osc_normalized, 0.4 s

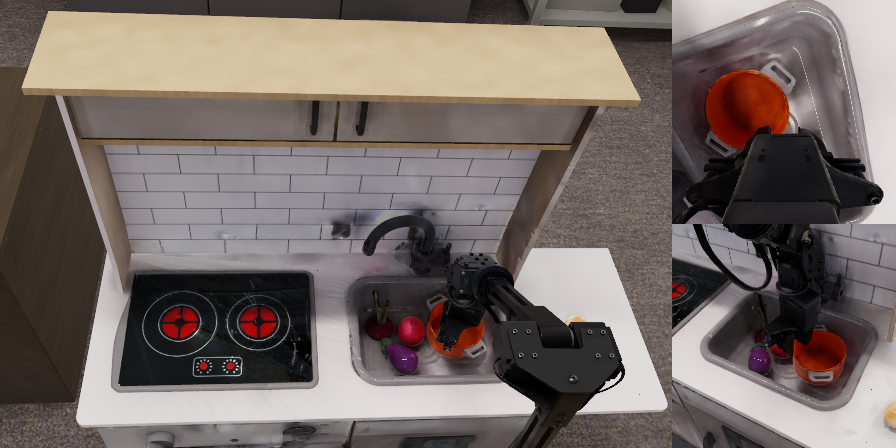R 260 -13 19, -1 0 -100, -94 35 1, 26. Camera -193 257 858, 61 -12 -78, -9 -99 8

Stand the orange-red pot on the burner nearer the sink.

[-0.013, -0.020, -0.027, -0.008, -0.005, -0.391, 0.08]
